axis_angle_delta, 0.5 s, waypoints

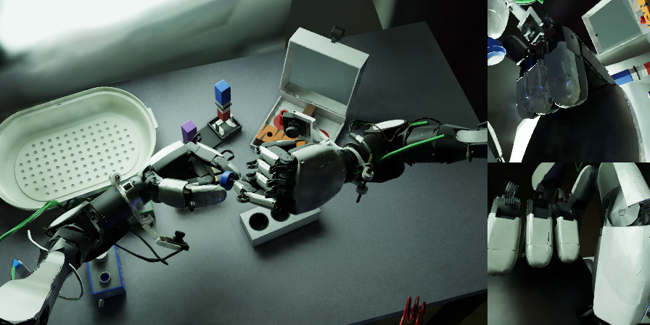R 371 20 211, 2 75 -66, 39 -62 -69, 6, tips 42 89 65, 45 56 69, 24 75 5, 38 73 -10, 51 70 -25. L 389 41 198, -41 -60 69, 65 -72 -25, 26, tips 35 -94 74, 37 -42 77, 22 -73 12, 37 -72 -1, 51 -71 -14. Camera -18 164 1008, 46 -17 -87, -35 -94 0

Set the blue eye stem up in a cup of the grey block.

right position: 0.1 -0.1 -0.1; rotation: -0.51 0.07 -0.86 0.8; gripper: 0.0
left position: 0.0 0.0 0.0; rotation: 0.43 0.90 -0.07 0.1; gripper: 4.3; thumb: 0.0 -0.3 0.1; index: 0.0 0.2 0.1
